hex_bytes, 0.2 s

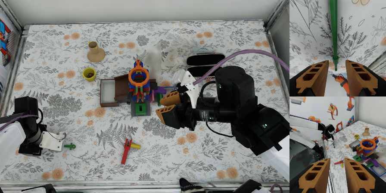R 40 541 216, -89 40 20, 35 33 88, 30. L -397 816 186, -29 96 -1, -4 -2 -100, 35. Camera 845, -1 91 42, 100 1 0

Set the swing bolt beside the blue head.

800800800800800800AD28027FD83F800800800A04
